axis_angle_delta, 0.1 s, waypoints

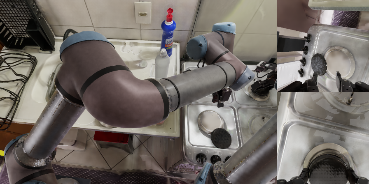R 585 -540 18, 9 2 -100, -24 97 -1, 78. L 432 -271 137, -55 -16 -82, 79 23 -57, 38. Camera 77 -1 835, 47 10 -88, 11 -99 -5

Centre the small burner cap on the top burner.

right position: -0.2 0.0 -0.4; rotation: 0.20 0.15 -0.97 0.6; gripper: 8.8
left position: 0.0 0.0 0.0; rotation: -0.89 -0.23 0.40 0.1; gripper: 3.8
